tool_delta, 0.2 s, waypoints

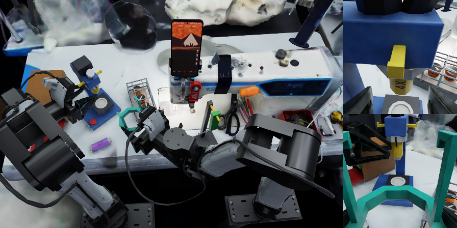R -104 679 342, -75 13 65, 66 0 75, 78. L -257 681 438, 66 25 71, 74 -1 -68, 54. Camera 826, 0 88 47, 100 0 0

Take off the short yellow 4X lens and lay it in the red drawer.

R500500500500500500495 L499503516492501503501
